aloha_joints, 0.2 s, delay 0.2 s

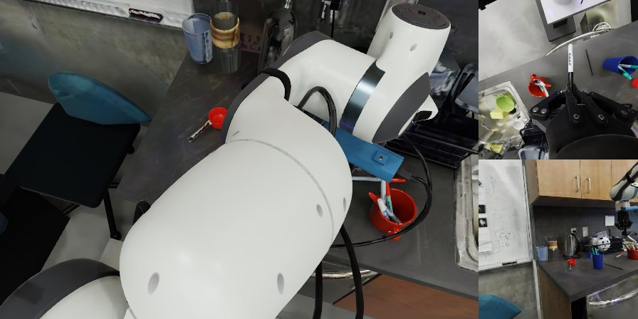R joints -31 -23 14 -136 4 110 -2, 398 -112 224, -7 0 -100, 34 94 -3, 11. Camera 14 -17 836, 47 17 -86, 31 -95 -2
[-0.539, -0.406, 0.253, -2.370, 0.072, 1.914, -0.028, 0.12]

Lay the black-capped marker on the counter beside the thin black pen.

[-0.479, -0.345, 0.340, -2.353, 0.085, 1.843, 0.041, 0.00]
